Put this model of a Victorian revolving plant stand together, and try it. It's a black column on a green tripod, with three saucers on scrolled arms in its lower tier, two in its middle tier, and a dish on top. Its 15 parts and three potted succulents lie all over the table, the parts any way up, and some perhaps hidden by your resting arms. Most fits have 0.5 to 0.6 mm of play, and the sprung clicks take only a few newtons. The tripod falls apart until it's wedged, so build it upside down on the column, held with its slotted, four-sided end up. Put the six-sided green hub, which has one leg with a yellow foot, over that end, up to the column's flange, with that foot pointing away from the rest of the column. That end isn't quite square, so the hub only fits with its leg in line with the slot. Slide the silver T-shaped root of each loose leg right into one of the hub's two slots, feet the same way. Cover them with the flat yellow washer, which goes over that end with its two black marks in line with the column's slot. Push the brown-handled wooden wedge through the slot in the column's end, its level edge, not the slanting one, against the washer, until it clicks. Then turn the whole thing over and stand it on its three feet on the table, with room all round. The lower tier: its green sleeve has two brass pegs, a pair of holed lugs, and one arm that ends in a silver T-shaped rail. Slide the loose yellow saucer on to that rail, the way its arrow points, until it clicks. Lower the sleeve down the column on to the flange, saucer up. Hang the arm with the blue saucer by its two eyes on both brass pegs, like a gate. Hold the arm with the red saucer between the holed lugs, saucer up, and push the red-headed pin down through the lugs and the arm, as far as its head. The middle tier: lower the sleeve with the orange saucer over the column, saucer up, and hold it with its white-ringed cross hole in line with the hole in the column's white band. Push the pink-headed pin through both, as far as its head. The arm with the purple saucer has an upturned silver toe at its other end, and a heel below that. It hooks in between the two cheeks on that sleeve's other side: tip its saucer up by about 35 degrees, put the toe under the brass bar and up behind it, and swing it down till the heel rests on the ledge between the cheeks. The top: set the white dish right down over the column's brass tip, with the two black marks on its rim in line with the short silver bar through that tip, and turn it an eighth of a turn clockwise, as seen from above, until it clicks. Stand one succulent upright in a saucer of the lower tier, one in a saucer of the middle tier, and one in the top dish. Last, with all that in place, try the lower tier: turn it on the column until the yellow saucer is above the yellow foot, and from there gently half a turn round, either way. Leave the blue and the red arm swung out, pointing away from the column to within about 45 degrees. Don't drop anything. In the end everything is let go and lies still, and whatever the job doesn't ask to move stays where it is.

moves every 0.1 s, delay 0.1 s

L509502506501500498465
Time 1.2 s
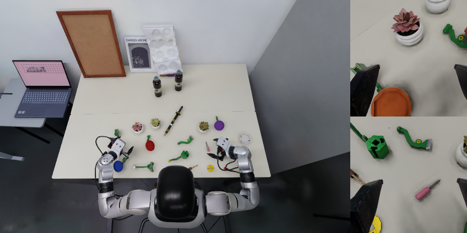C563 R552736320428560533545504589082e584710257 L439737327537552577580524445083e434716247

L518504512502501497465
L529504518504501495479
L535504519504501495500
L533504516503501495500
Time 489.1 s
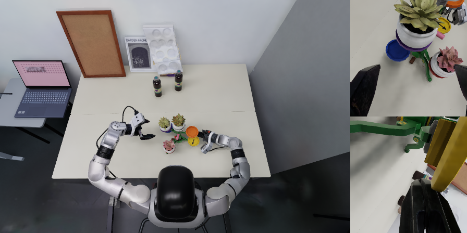C563 R530736341420544541449414493001e576704281 L477703333580554527538488408081e430680276

R498499496500499499500
R496498493501498498500
R497498489501497495500
R497497487502497494500
R498497485502496492500
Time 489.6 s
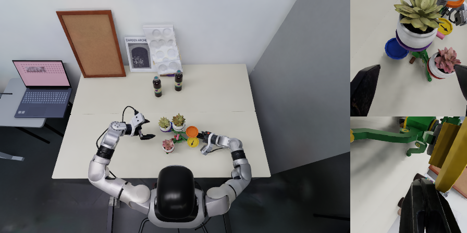C563 R530736339422548539445417492001e578704279 L477703333580554527538488408081e430680276

R498498483501496492500
R496498480501496491500
R496499478501497490500
R493496478501497490500
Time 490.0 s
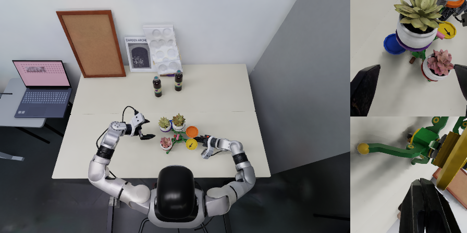C563 R530737332427557536435425488001e581703275 L477703333580554527538488408081e430680276

R493496478500498490500
R491496479499499488500
R489496480498499487500
R486496482497500485500
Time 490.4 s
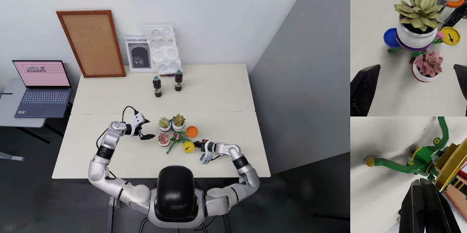C563 R528736325436568535425436487001e583701273 L477703333580554527538488408081e430680276

R486498482495500484500
R484500482495499486500
R484502482495497488500
R483504482496495489500
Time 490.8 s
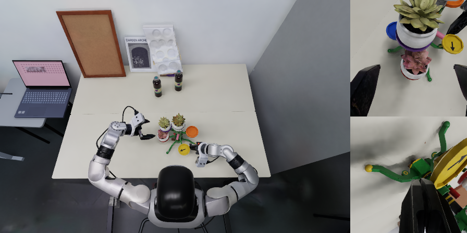C563 R522734319450581531413452488001e581700277 L477703333580554527538488408081e430680276

R483504484496495490500
R483504486496497492500
R482504487495499495500
R482503490496501496500
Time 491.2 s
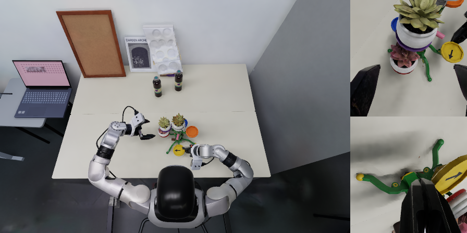C563 R516735315457587526410460485001e577701282 L477703333580554527538488408081e430680276

R481502491496502497500
R481501494496502499500
R481501496496501501500
R480502498497501502500
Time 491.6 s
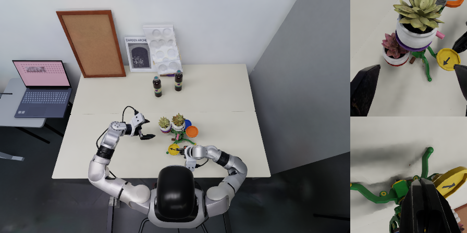C563 R509735313458588523409460487001e572703286 L477703333580554527538488408081e430680276

R480502500498502502500
R481501503500503502500
R481501506502503502500
R482501508503504503500
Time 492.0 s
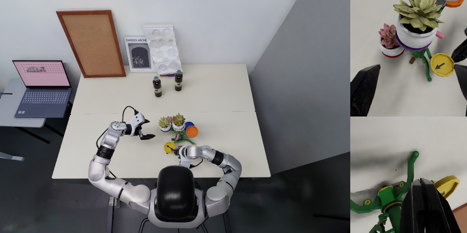C563 R502735313455587522410457490001e567706289 L477703333580554527538488408081e430680276

R481501509503504503500
R481500511503505505500
R481500512503506506500
R482500513505508506500
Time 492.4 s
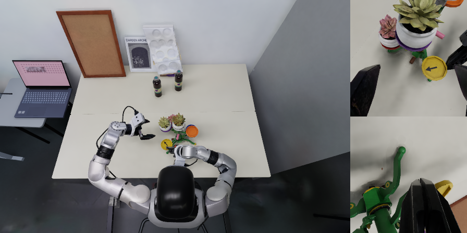C563 R496735316452583527413452493001e563708290 L477703333580554527538488408081e430680276

R482500514505509506500
R482500515507510507500
R484500517508512508500
R485500518510512507500
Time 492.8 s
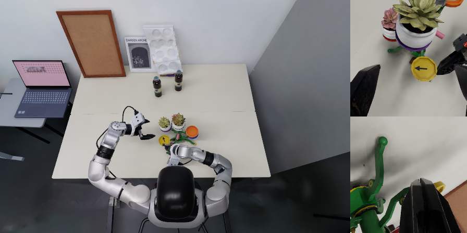C563 R490735321449577538416445500001e558712290 L477703333580554527538488408081e430680276

R485499519512511506500
R486499521513511505500
R486499521514510505500
R487500521512508504500
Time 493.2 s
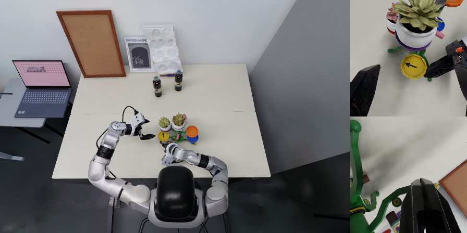C563 R486735327451569553420440503001e554715289 L477703333580554527538488408081e430680276

R489500519509506502500
R492501515506504501500
R492499512505502501500
R493499509504501501500
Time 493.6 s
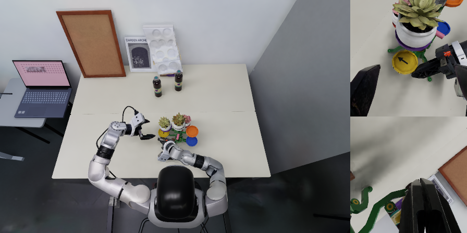C563 R484736334454562563422438504001e550716289 L477703333580554527538488408081e430680276

R493498508
R493498507
R492498507502500500500
R492498504
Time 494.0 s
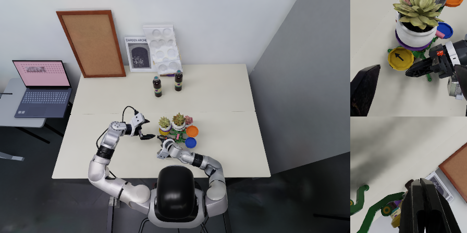C563 R483736337455561565422438504001e549716289 L477703333580554527538488408081e430680276

R493498503
R494498503502499500500
R495497501
R495497499
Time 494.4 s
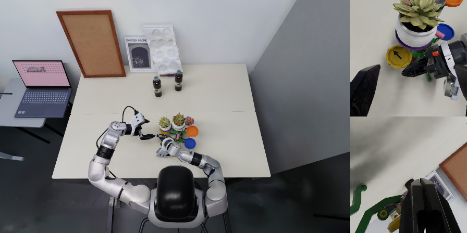C563 R483737339456561566421438504001e548715290 L477703333580554527538488408081e430680276

R495496498
R495496498
R495496498
R496497498
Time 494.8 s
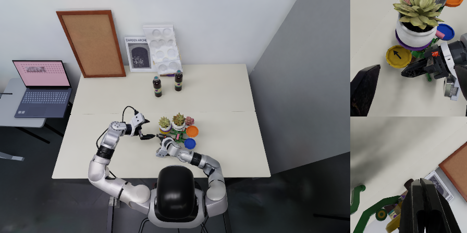C563 R482736339455561566422438504001e547715290 L477703333580554527538488408081e430680276

R497498499
R498499499
hold
hold
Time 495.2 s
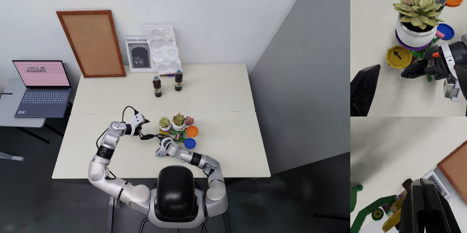C563 R481736339455560566421438502001e548716290 L477703333580554527538488408081e430680276

hold
R505500491
R510499481498499500500
R512500477498499504500
R512502478498499506500
R509511481498498513500
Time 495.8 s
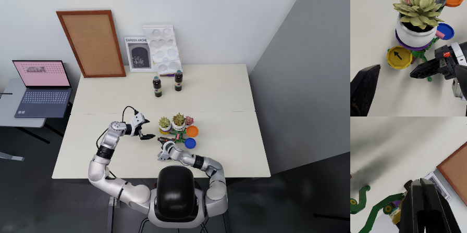C563 R485737332452560564423436503001e552718286 L477703333580554527538488408081e430680276

R509518484499497518500
R515519480499496520500
R520514475500495519500
R517507479500496514500
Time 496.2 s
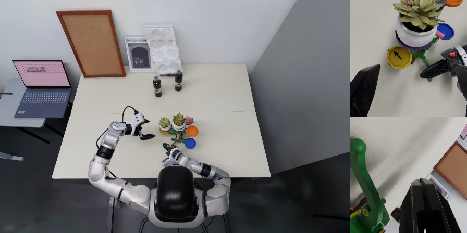C563 R491744325439550561438422501001e562722276 L477703333580554527538488408081e430680276

R518501481500496511500
R527502484498498508500
R534504483497498507500
R534502487497498508500
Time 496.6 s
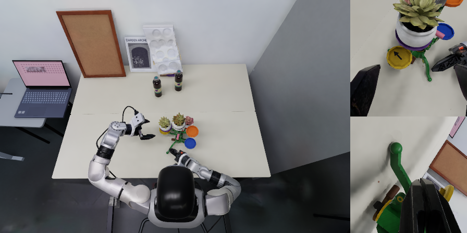C563 R499745320433544560445417499001e571721268 L477703333580554527538488408081e430680276

R536501492497498507500
R536501495496498506500
R537501502495499505500
R538501507495500505500
